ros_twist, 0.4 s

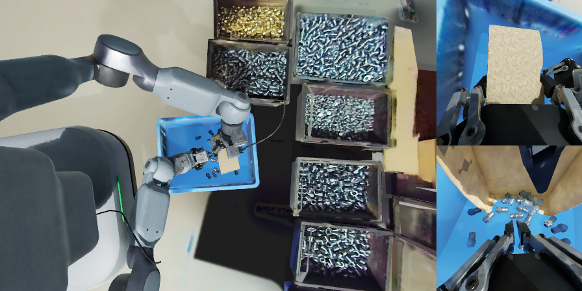R 377 106 19, 61 11 -79, 17 -99 0, 9. L 435 89 87, -16 -44 -88, -98 -7 21, 79. Camera 400 56 1058, 2 8 -100, 98 -18 0

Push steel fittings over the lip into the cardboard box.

right_twist: {linear: {x: 0.021, y: 0.001, z: 0.038}, angular: {x: 0.03, y: -0.17, z: 0.00}}
right_gripper: {position: 0.020}
left_twist: {linear: {x: 0.000, y: 0.002, z: -0.001}, angular: {x: 0.00, y: 0.00, z: 0.00}}
left_gripper: {position: 0.076}
